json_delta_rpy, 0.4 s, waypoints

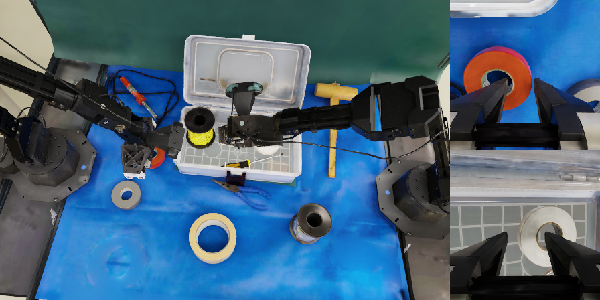R 131 -47 34, 40 -27 -88, 0 -96 29, 40. L 33 228 33, 0 -10 -99, -100 0 0, 24. Camera -320 13 849, 44 2 -90, 9 -100 2

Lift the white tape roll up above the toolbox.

{"right": {"position": {"x": 0.8, "y": -2.7, "z": -8.6}, "rotation": {"roll": -1.1, "pitch": 0.0, "yaw": -0.1}, "grip": 0.14}, "left": {"position": {"x": 0.0, "y": -0.1, "z": 0.3}, "rotation": {"roll": 0.0, "pitch": 0.0, "yaw": -0.1}, "grip": 0.09}}
